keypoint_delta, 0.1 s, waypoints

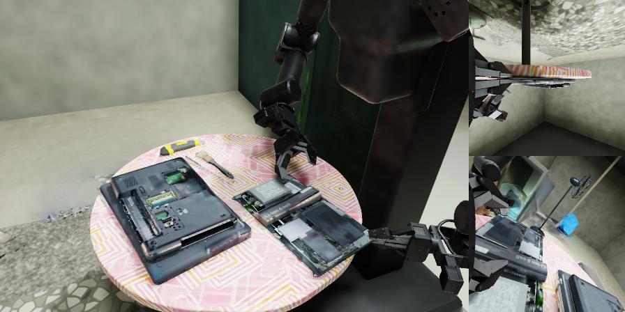R 176 543 774, 13 35 -93, -70 70 16, 87. L 351 632 620, -98 1 19, -1 -100 1, 4. Camera 636, 0 54 84, 100 0 0

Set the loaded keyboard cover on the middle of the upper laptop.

R519510530470476487489501500 L501500500501505499501496500
